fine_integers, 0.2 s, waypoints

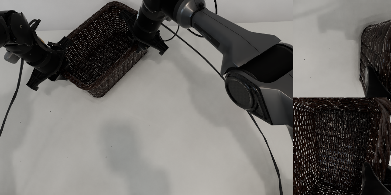R 466 33 92, 19 31 -93, -60 -72 -36, 15. L 392 226 82, 25 -14 -96, 74 -61 28, 13. Camera 7 -10 606, 50 4 -87, -2 -100 -5
46614,3344,9221,-26168,9302,-1138,1467,39231,22583,8163,26119,12432,2445,1315

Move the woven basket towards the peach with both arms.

46510,3331,9665,-26197,9368,-995,520,39097,22345,9083,26074,12435,2351,506
